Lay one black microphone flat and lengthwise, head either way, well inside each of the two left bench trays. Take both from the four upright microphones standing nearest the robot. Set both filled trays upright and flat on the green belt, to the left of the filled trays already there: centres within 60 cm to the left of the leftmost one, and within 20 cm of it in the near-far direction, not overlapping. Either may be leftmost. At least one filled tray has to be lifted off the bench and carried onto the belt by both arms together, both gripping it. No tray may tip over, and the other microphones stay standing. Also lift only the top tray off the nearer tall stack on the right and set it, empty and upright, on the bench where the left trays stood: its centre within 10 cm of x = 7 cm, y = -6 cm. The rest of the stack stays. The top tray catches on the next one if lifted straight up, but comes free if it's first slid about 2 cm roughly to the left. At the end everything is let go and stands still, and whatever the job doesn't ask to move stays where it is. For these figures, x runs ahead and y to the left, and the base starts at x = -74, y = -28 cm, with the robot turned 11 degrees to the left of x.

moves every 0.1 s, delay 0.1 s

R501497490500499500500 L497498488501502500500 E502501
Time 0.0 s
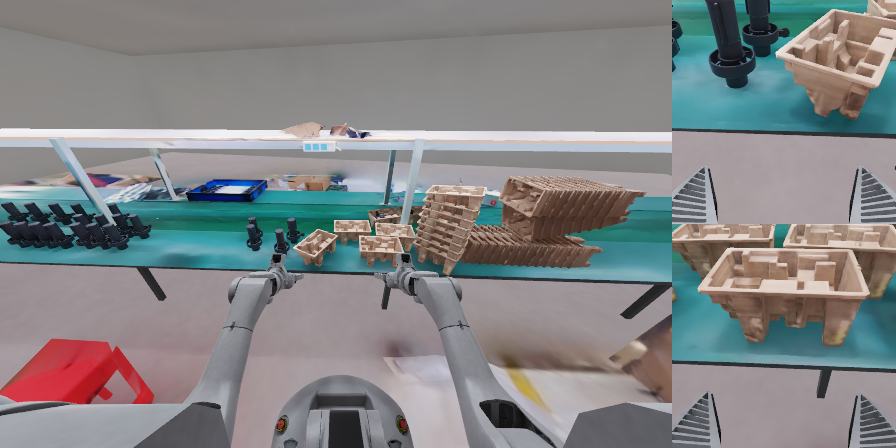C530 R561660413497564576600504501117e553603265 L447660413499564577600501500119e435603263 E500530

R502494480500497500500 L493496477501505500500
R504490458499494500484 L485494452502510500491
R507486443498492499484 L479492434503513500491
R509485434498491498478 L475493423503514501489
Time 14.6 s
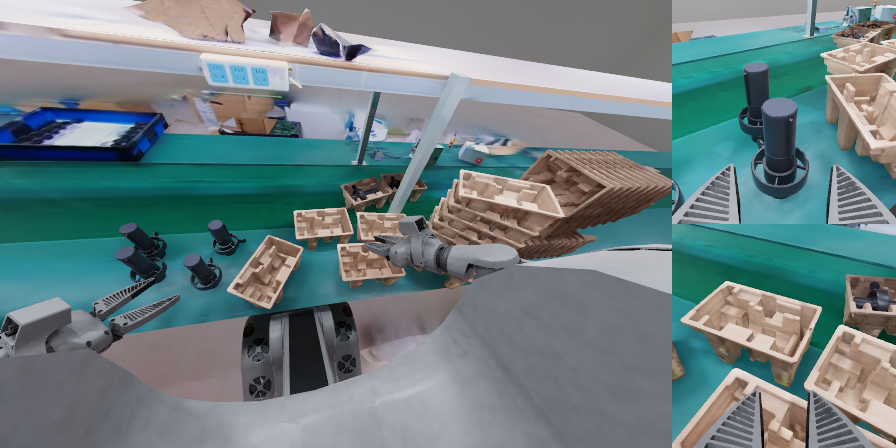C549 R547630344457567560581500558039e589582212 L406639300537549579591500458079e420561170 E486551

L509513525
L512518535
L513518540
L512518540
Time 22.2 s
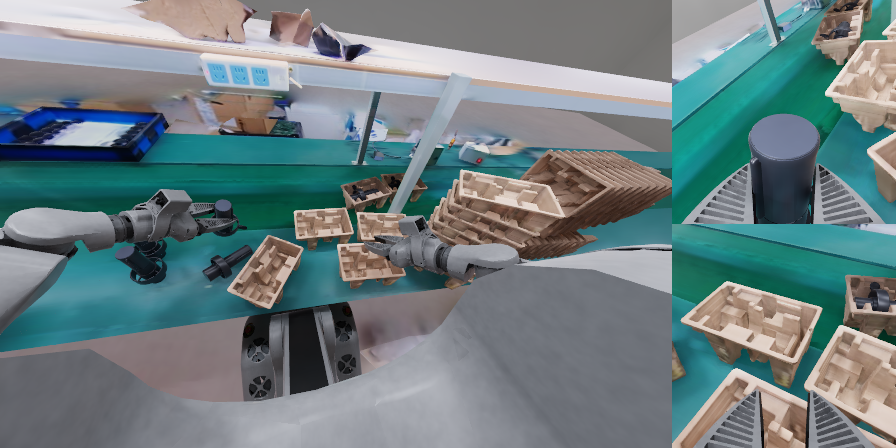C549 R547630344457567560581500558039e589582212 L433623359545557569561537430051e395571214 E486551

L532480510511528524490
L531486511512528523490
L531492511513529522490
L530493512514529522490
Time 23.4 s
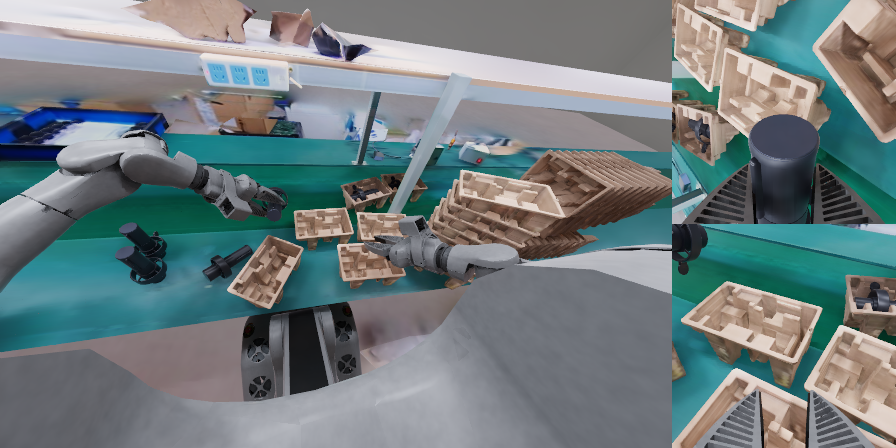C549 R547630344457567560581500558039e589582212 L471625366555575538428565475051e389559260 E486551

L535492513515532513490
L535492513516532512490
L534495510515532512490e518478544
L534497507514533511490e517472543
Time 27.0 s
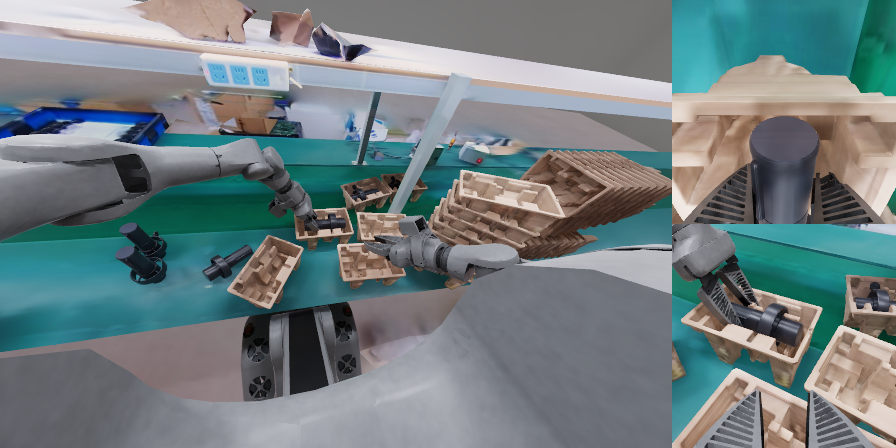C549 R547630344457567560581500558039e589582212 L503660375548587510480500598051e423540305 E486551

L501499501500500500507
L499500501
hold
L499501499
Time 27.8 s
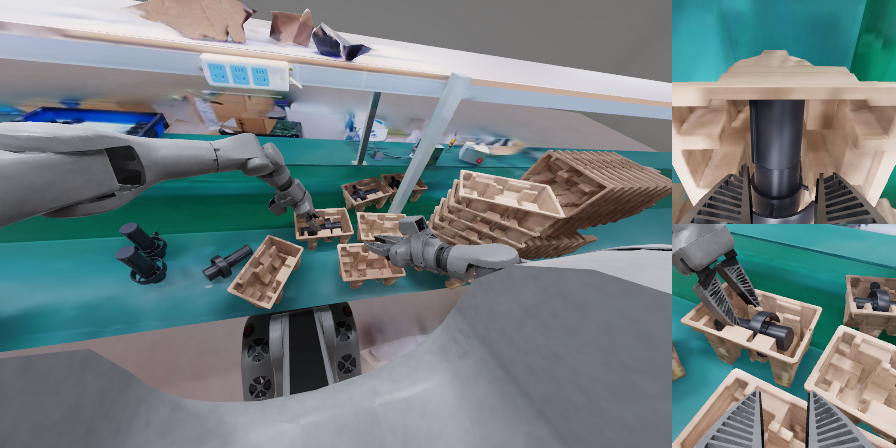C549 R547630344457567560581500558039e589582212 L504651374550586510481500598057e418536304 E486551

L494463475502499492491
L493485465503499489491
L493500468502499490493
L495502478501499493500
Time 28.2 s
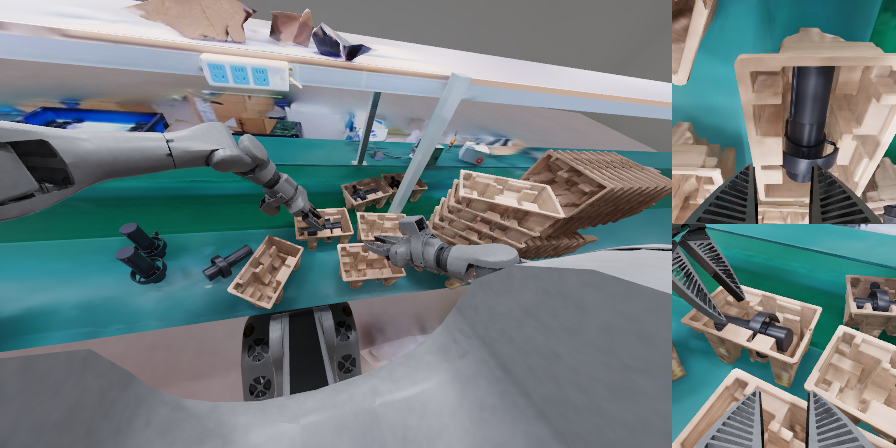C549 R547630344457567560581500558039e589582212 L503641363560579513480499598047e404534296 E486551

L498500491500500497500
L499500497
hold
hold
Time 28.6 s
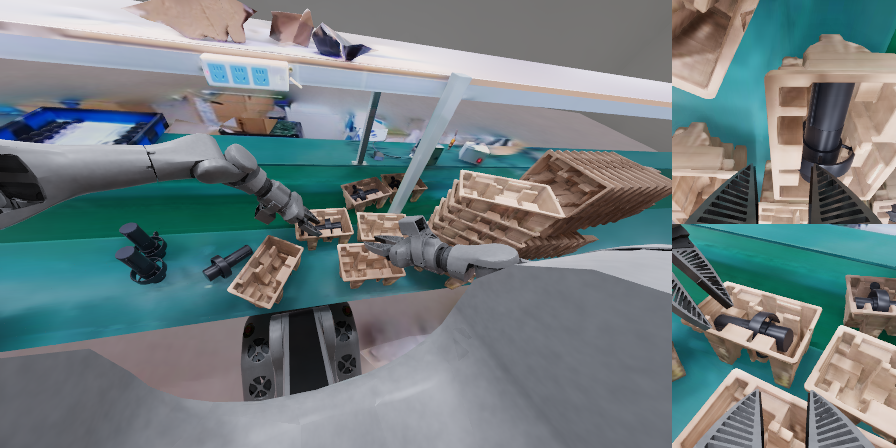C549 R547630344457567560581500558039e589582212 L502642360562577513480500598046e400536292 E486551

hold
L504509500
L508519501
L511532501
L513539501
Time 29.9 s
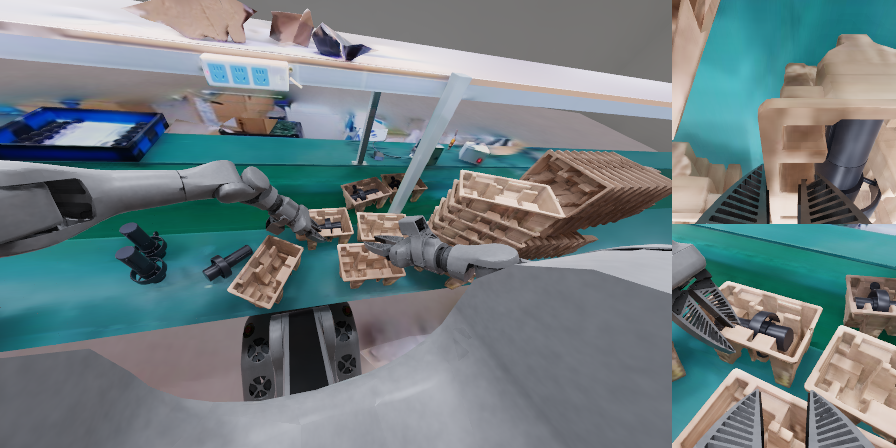C549 R547630344457567560581500558039e589582212 L509656361563577513480500598026e407544295 E486551

L498503500
L498502500
L498502500
L498502500
L498502500
L498502500
L498502500
L498502500
L498494500
L498486500
L492471514500497500490
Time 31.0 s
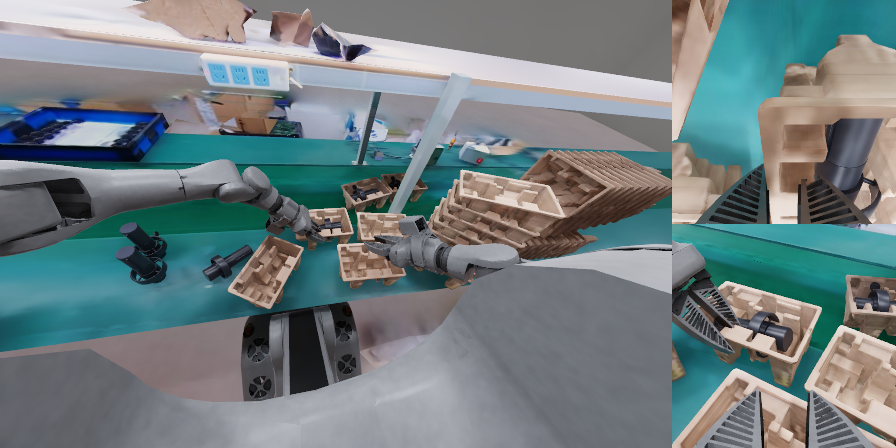C549 R547630344457567560581500558039e589582212 L508655360562578513479501598026e407543295 E486551

L488460529501495499490
L477472548502491500490
L470488559501488500490
L464497561500483500490
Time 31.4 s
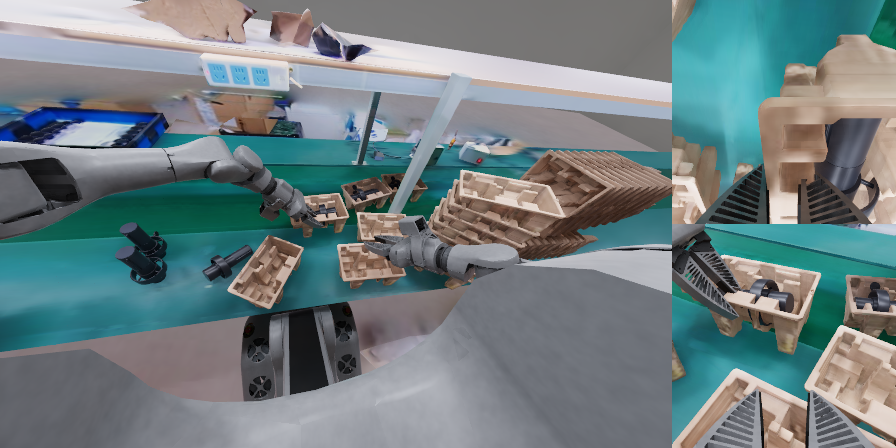C549 R547630344457567560581500558039e589582212 L498646377559578521467500595026e405539296 E486551

L463496558501480499490
L454499549501475499490
L448502541500471500490
L441505531499468500490
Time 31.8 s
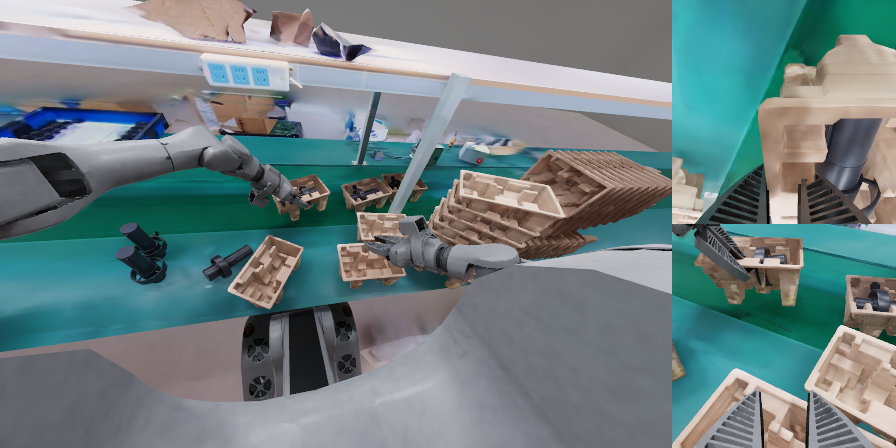C549 R547630344457567560581500558039e589582212 L481645398549577541437499578026e405540295 E486551

L441506524499466500490
L440508517499466500490
L441509513499466500490
L441509512499465500490
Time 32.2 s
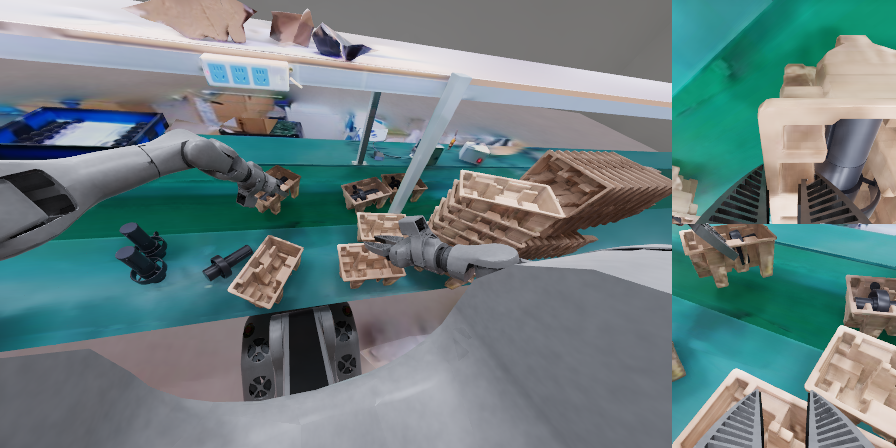C549 R547630344457567560581500558039e589582212 L456645408524577560407499538026e402546289 E486551

L443510511499465500490
L458520508500474500490
L472529507500481499490
L487527505500490499490
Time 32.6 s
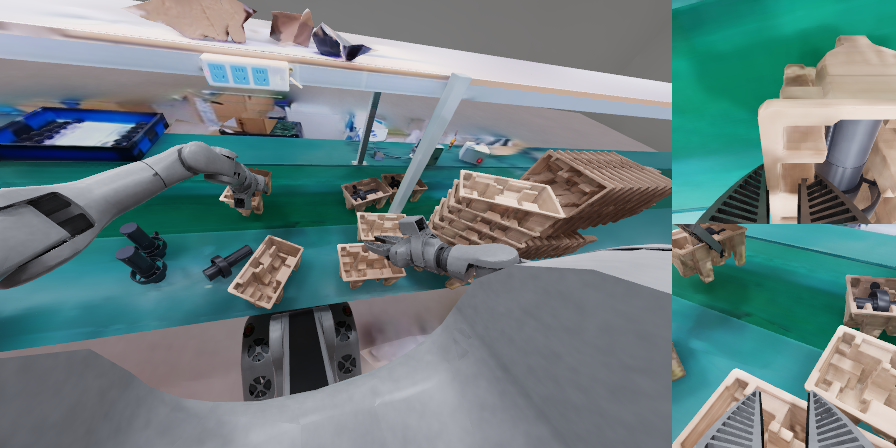C549 R547630344457567560581500558039e589582212 L437653412499577563400499500026e403554287 E486551

L497519504501496499490
L502511503
L501507502
L501502503501500500519
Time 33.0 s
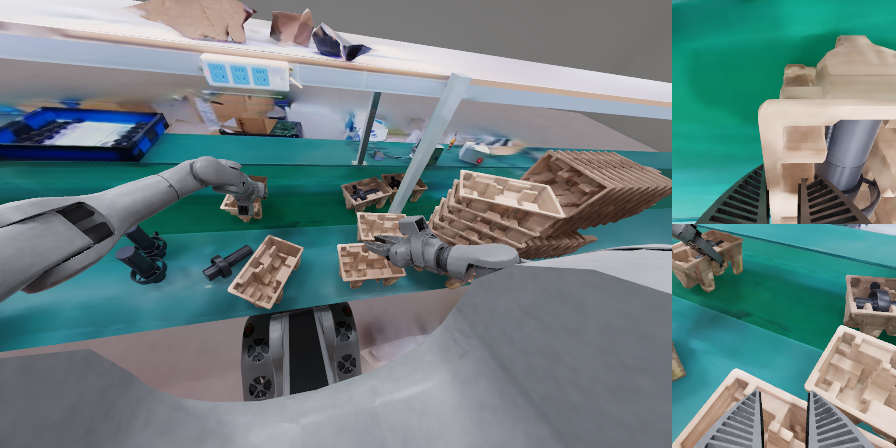C549 R547630344457567560581500558039e589582212 L436659412497577563400500496026e407557288 E486551

L500499502501500500519
L500499502501500500518
hold
hold
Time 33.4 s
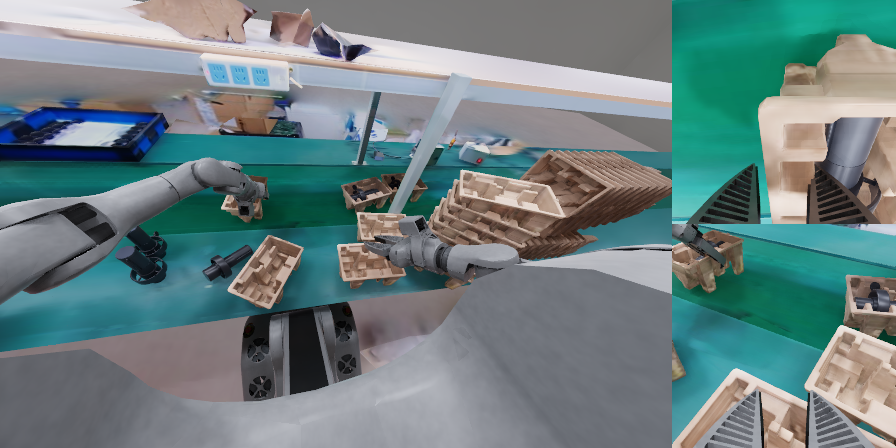C549 R547630344457567560581500558039e589582212 L436659413497577564400500496043e407557288 E486551

hold
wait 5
L500489496
L500478493
L499459481498502500500
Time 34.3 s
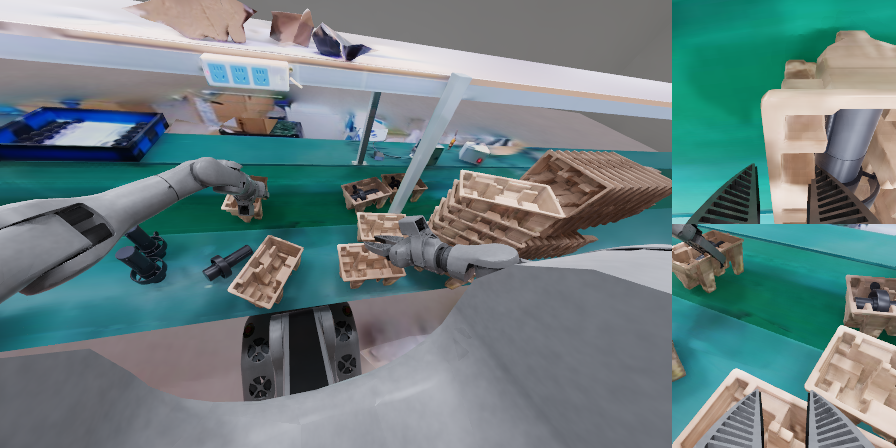C549 R547630344457567560581500558039e589582212 L436655412497576564400500496043e403555286 E486551

L498447469497504500500
L492455452494511501500
L488471438492517502500
L484484429490520503508
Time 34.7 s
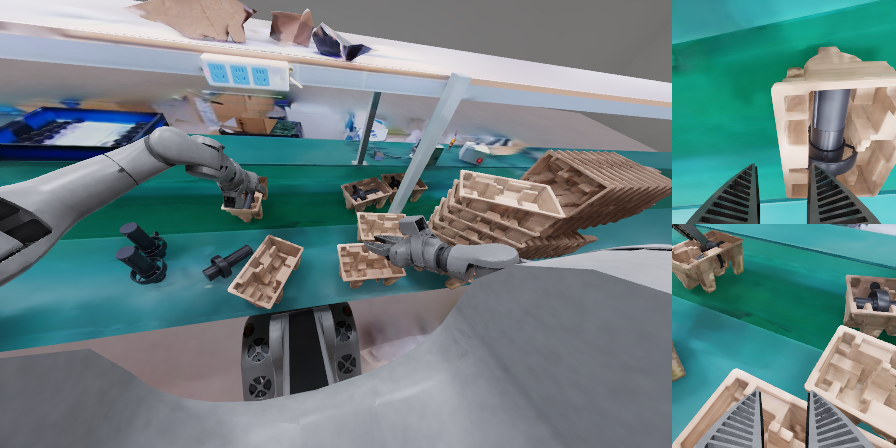C549 R547630344457567560581500558039e589582212 L437639394507581558401501511043e392548276 E486551

L483491428490520503508
L483499427490520504513
L482504428490520505510
L484511429490519505513
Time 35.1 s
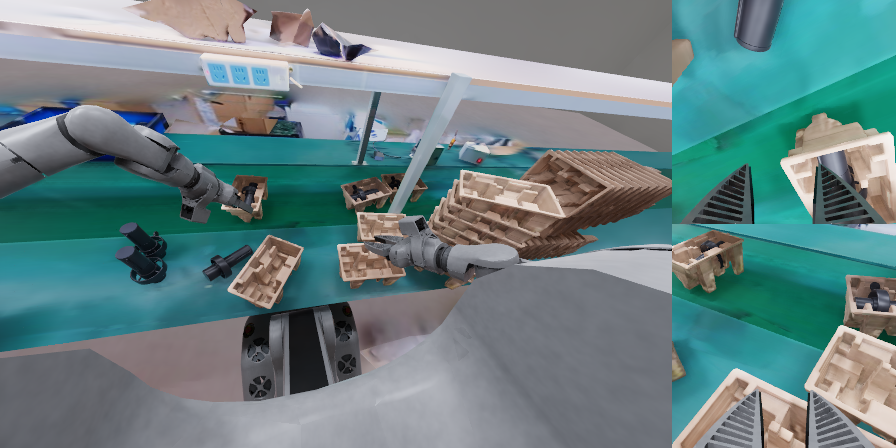C549 R547630344457567560581500558039e589582212 L433638365519589542408501540058e382536263 E486551

L485515433492518506509
L488519446494515505507
L491521457495511504500
L495517474497507502500
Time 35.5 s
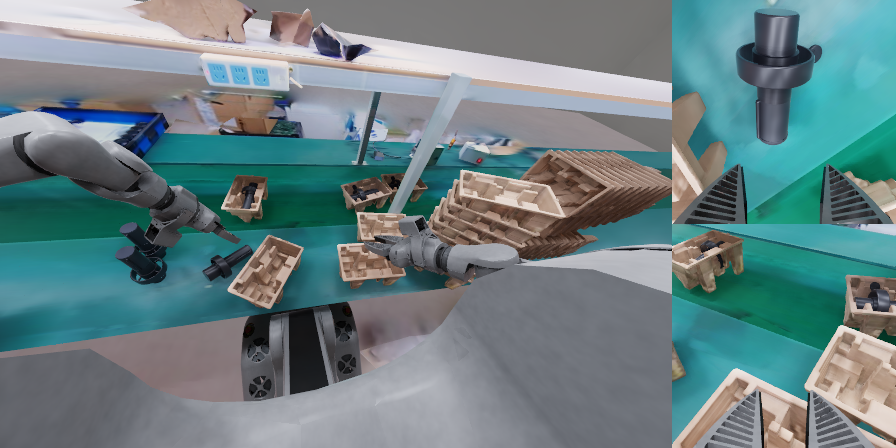C549 R547630344457567560581500558039e589582212 L428646343520593529419499558068e378530254 E486551

L498512485498504501500
L499505494
L501501498
hold
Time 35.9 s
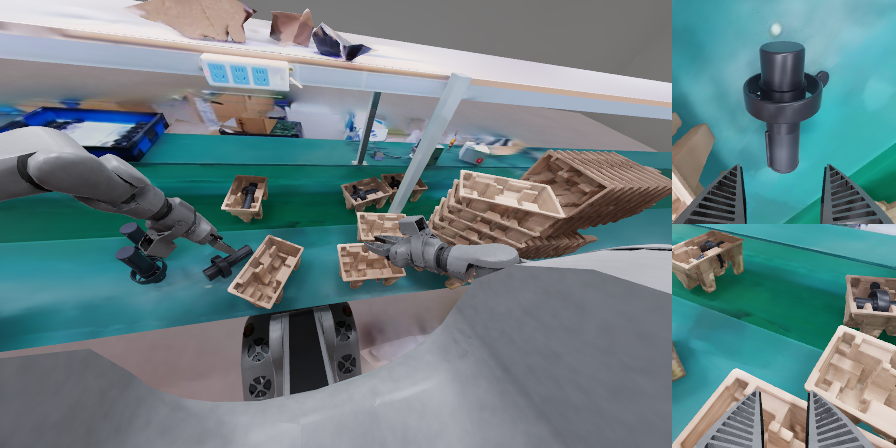C549 R547630344457567560581500558039e589582212 L427649339520594527421500561068e378530253 E486551

hold
L500510499
L500519499
L500532499
L501540501
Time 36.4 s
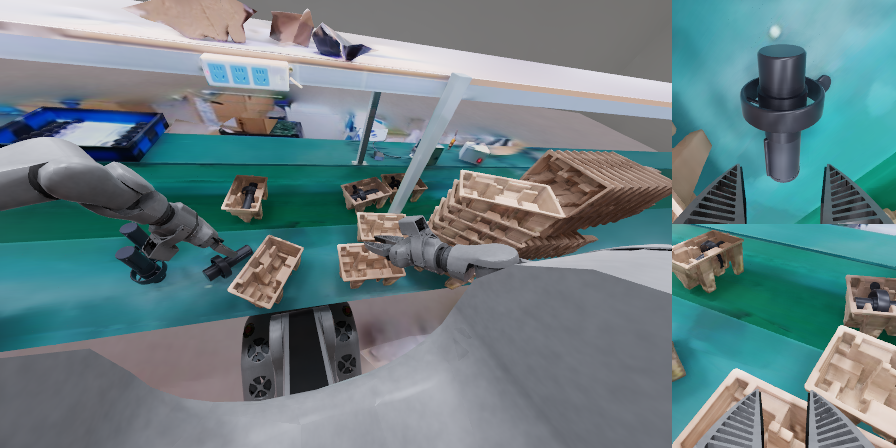C549 R547630344457567560581500558039e589582212 L427656339520594527421499561068e379533254 E486551

L504538501
L506532502
L505524503
L504520502
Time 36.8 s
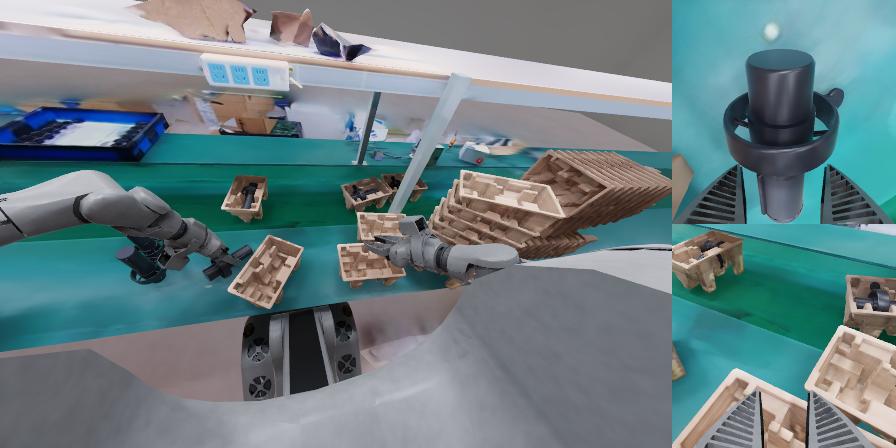C549 R547630344457567560581500558039e589582212 L428669340520594527421499561068e380539257 E486551

L503513502
L502509501
L501504501500500500460
L501501500500500500460
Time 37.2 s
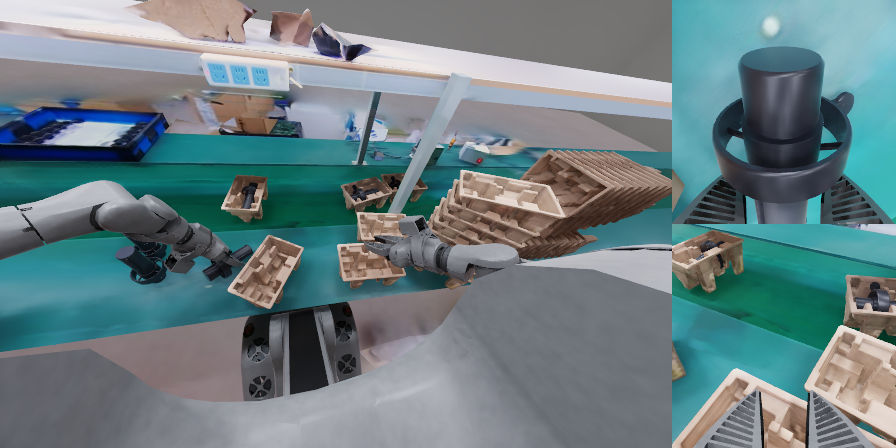C549 R547630344457567560581500558039e589582212 L428673340520594527421500561051e381542258 E486551

L500500500500500500460
L500500500500500500460
L500500500500500500460
L500500500500500500460
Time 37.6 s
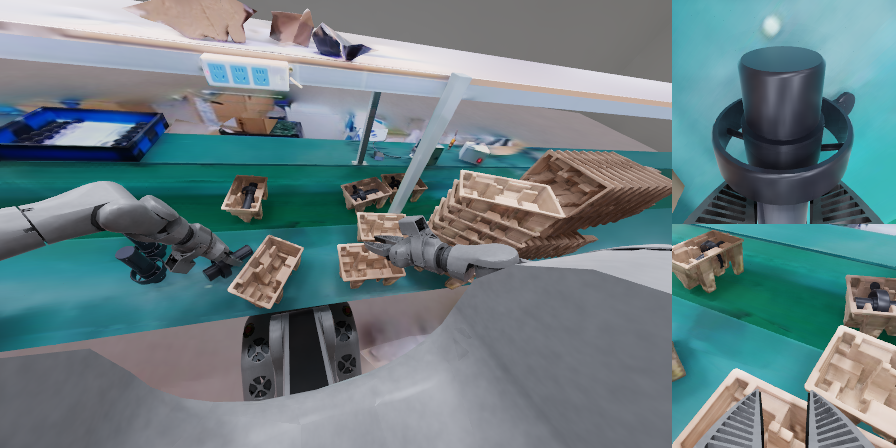C549 R547630344457567560581500558039e589582212 L428673340520594527421500561049e381542258 E486551

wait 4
L500489500
L501478500
L503455502498494499490
L505439502497489499490
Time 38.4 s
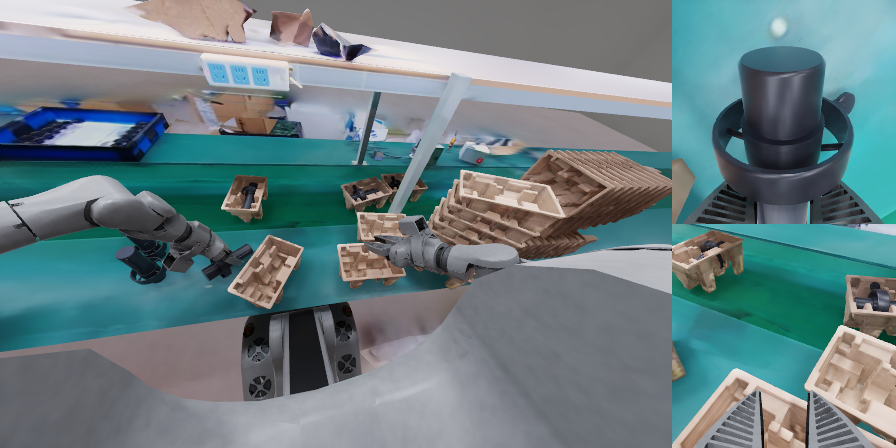C549 R547630344457567560581500558039e589582212 L430665339521594526419502559049e380539257 E486551

L507432501496486500490
L508433498495484500490
L513432498496484500490
L517427498496484501490
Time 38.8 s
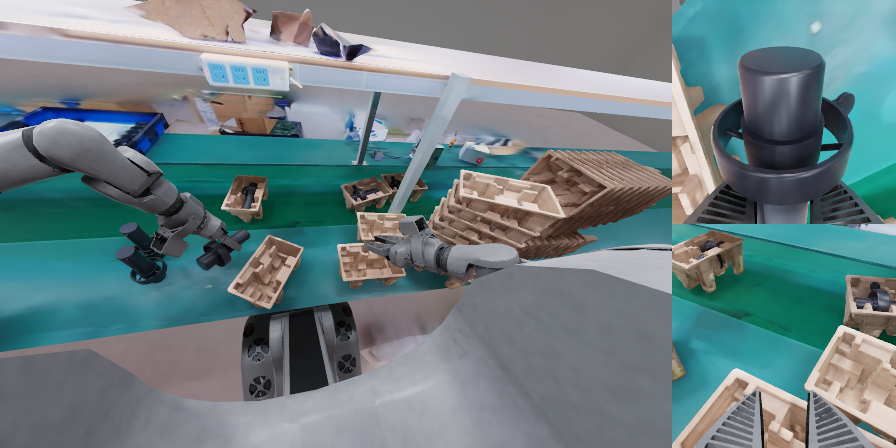C549 R547630344457567560581500558039e589582212 L434642338517596523409506541049e380532259 E486551

L533437496498492504490e503474522
L549448493501499507490e508478533
L559474490505502506490e509493529
L559501489508503503490
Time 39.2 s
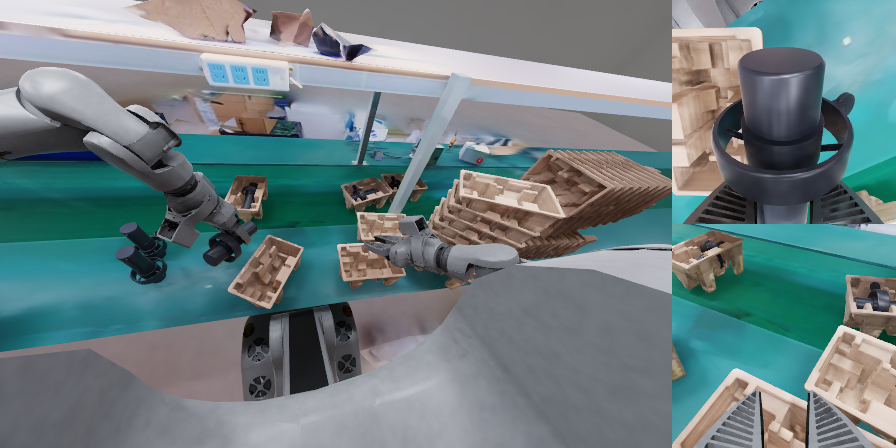C549 R547630344457567560581500558039e589582212 L450627334510597523407501536049e381529265 E486551

L549517485506500499490
L541520483505497497490
L526515487503496498490e503510504
L518510489501498498490e502501505
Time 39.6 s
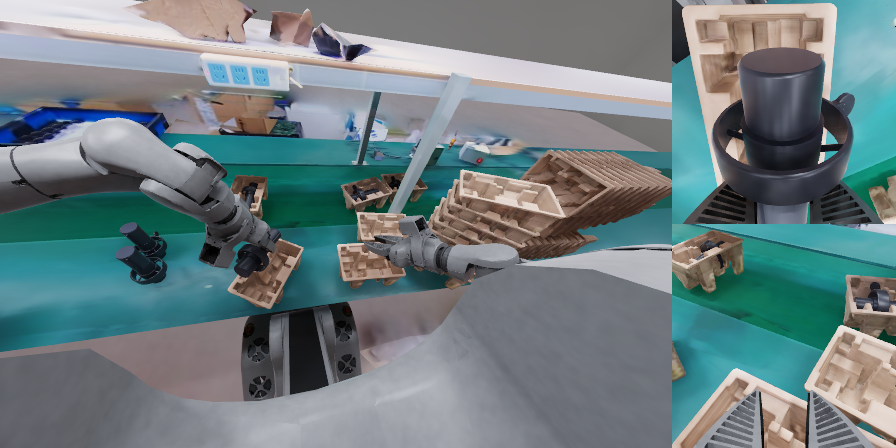C549 R547630344457567560581500558039e589582212 L466636327510595529406500534049e384534270 E486551

L507498502
L503497503
L500498502
L500498502
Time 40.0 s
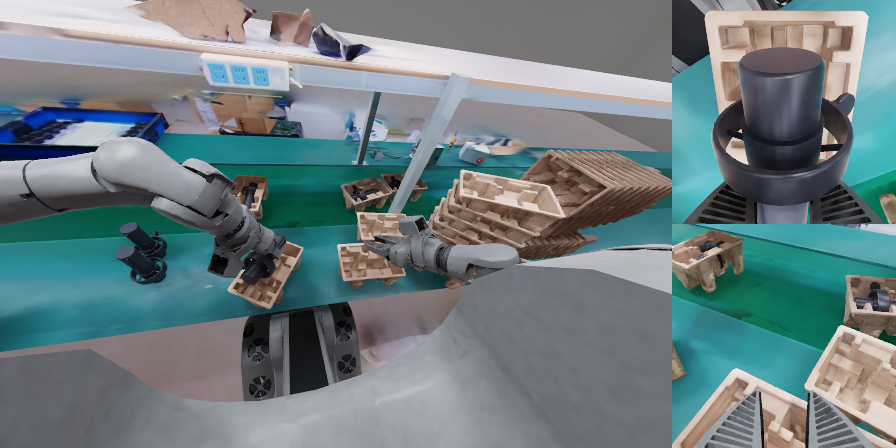C549 R547630344457567560581500558039e589582212 L468635327511594531406500533049e384534271 E486551

L500498502
L500498502
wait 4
L497508497
L494515493
L495528491
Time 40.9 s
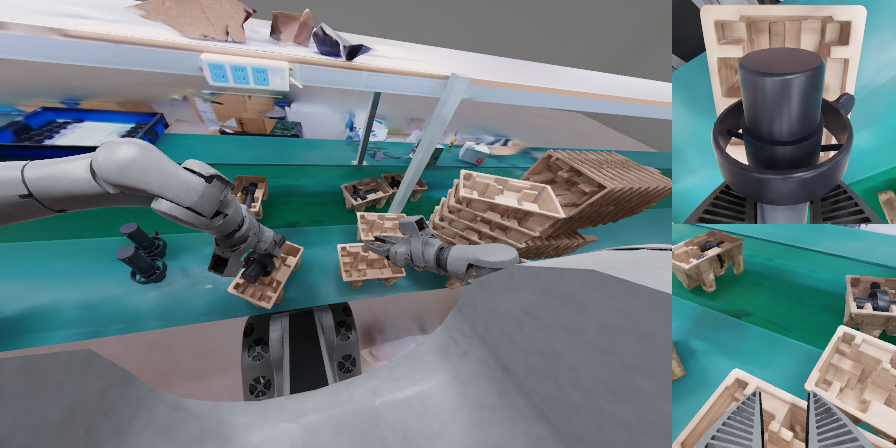C549 R547630344457567560581500558039e589582212 L467637327511594532406500533049e384536270 E486551

L498537494
L500541495
L502540495
L502534495e505512503
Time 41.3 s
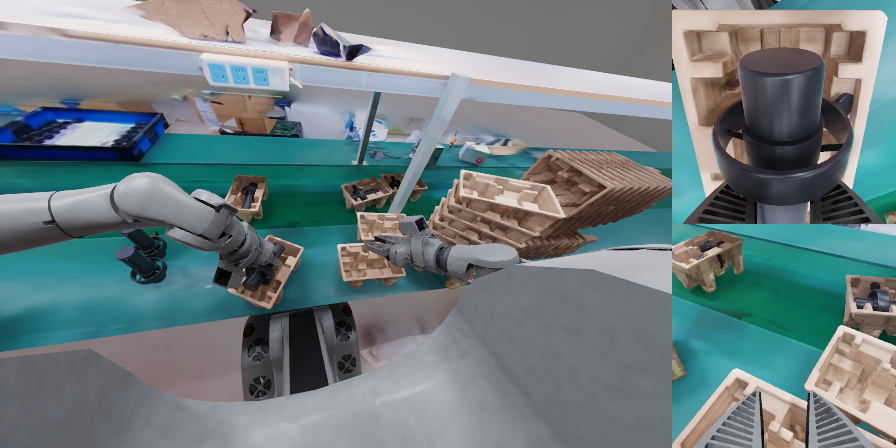C549 R547630344457567560581500558039e589582212 L466651327511594533406499533049e385541269 E486551

L501528496e504509503
L500516501
L500511500
L501507497500500500514
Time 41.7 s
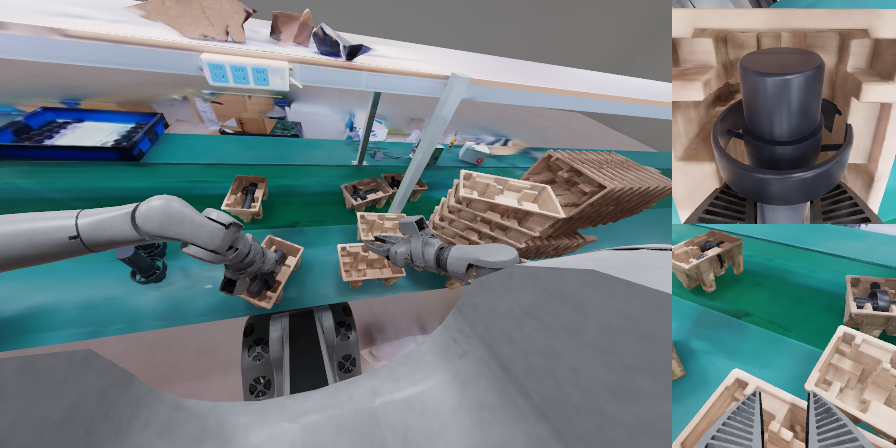C549 R547630344457567560581500558039e589582212 L466659326511594532406500533049e386544269 E486551

L501503498500500500508
L501502497499500500507
L500502497
L500502497
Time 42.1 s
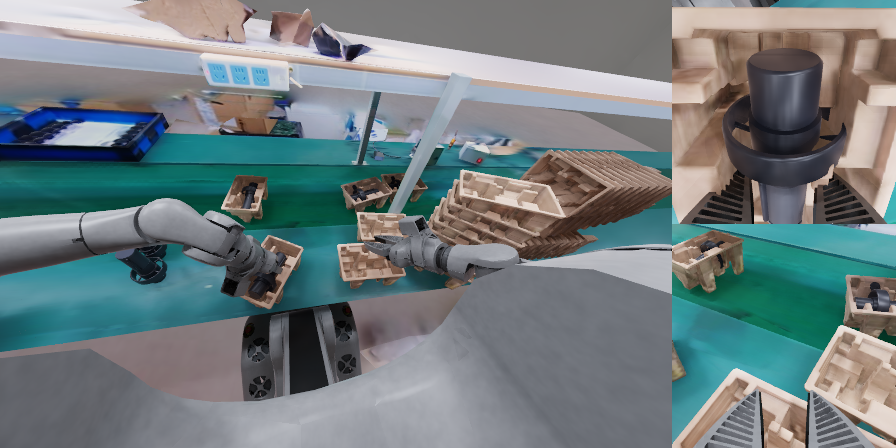C549 R547630344457567560581500558039e590582212 L466660327511594532406500533055e386545270 E486551

L499502497
R489500501500497500500 L499496498
R478500501500494500500 L499490498
R458501503500489500500 L499476500
R443503504500485500500 L499467502
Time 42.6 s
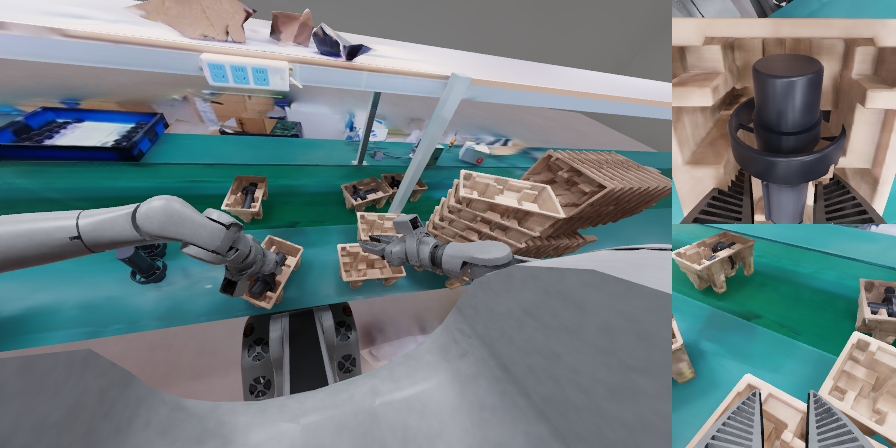C549 R537631344451567556576502565039e591584218 L466656325511595531406500533055e385543269 E486551

R437503507501484499500 L502463502504500499500
R437503509501484498500 L504463500506500499500
R437504511502483498500 L511475492511500497500
R439504513502483499500 L516486489516500495500
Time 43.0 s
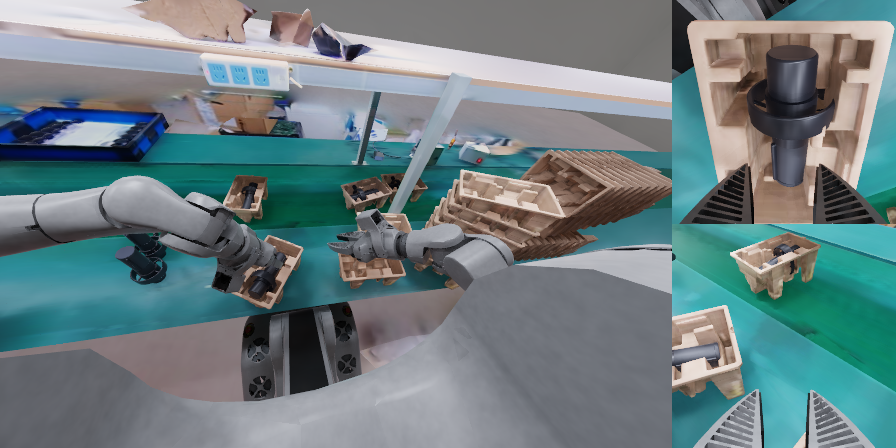C549 R509634344439568542559503581039e593590236 L468642326512591540406498533055e383540264 E486551

R441506513502484499495 L520497479515500493494
R440506513502485499495 L520501476514500493494
R450504513502487499500 L517502478511499494494
R460502514502489499500e490502547 L515503479508499495500
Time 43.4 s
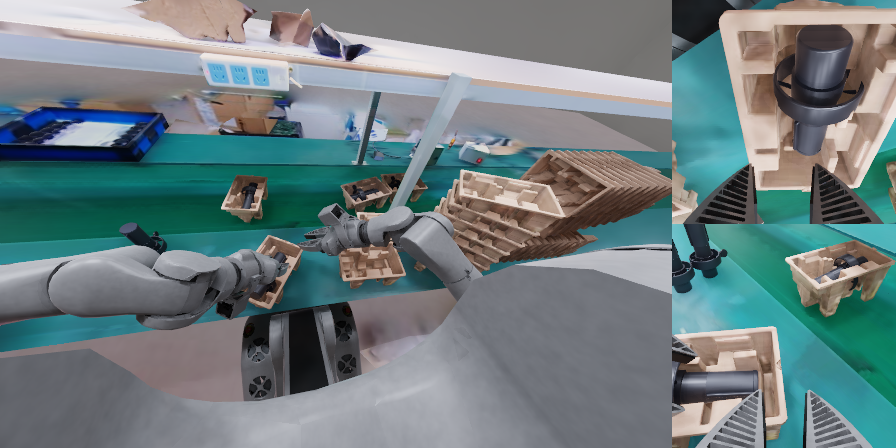C549 R485638345432568527540502592035e591595257 L476641321519578559406498533048e381544253 E486551

R473501511502493500500 L511502486506500496500
R483499509502496500500 L507502490503500497500
R492499505 L503501495
R497498504 L502500497
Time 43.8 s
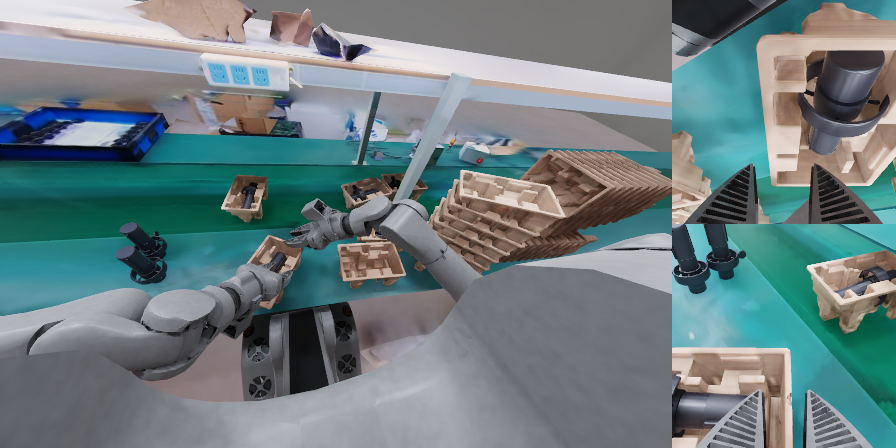C549 R477639347431568524533501594035e588595266 L478641317522574564406500533047e381548247 E486551

R499499502
hold
hold
hold
hold
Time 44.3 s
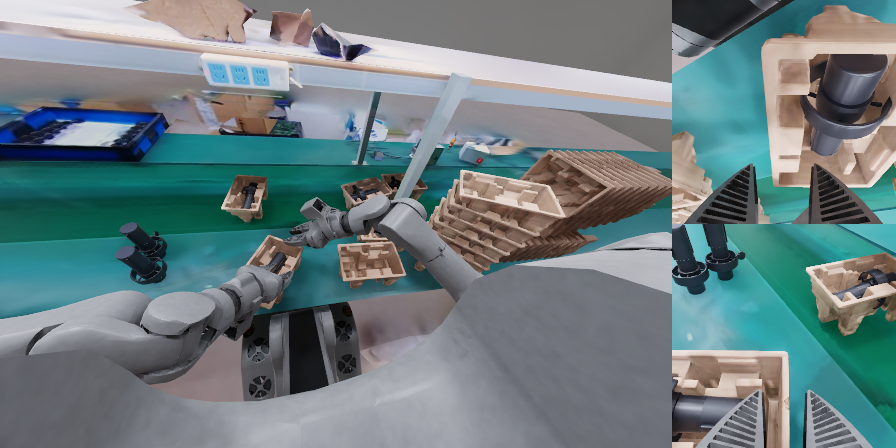C549 R477639348431568524533500594035e588595267 L479641317522574564406500533047e381548247 E486551

hold
R497510501 L502510504
R494520502 L504520509
R492530504 L506530513501500500500
R491535505 L507535515
